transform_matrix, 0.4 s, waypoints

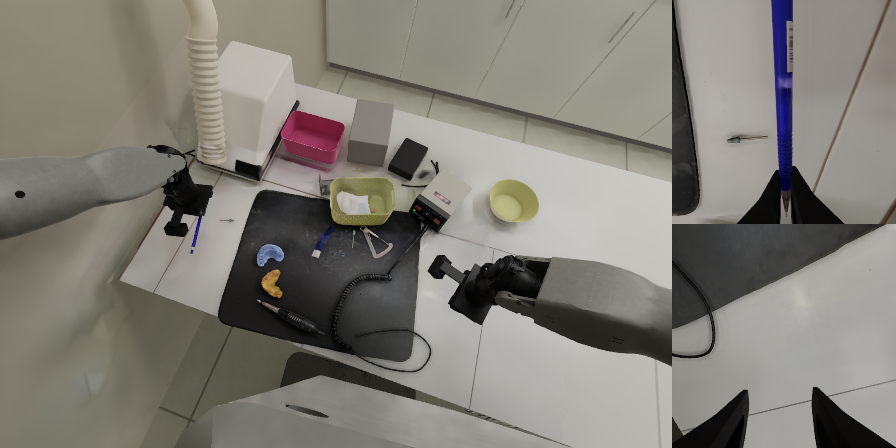R 352 -166 142, 3 9 -100, 93 -38 0, 40. L 438 499 89, -2 0 -100, -12 99 0, 6. Base. Head 14 66. Camera 145 72 878, 40 9 -91, 23 -97 1
right matrix: 0.376 0.926 0.033 0.352 0.922 -0.377 0.091 -0.166 0.097 -0.004 -0.995 0.142; gripper: 0.040
left matrix: -0.992 -0.125 -0.017 0.438 -0.125 0.992 -0.002 0.499 0.017 0.000 -1.000 0.089; gripper: 0.006
base: 0.000 0.000 0.000
head: 0.248 1.148

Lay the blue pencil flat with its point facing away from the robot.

right matrix: 0.376 0.926 0.035 0.352 0.921 -0.378 0.091 -0.166 0.097 -0.002 -0.995 0.142
left matrix: -0.997 0.006 -0.081 0.443 0.006 1.000 -0.002 0.545 0.081 -0.002 -0.997 0.061; gripper: 0.000
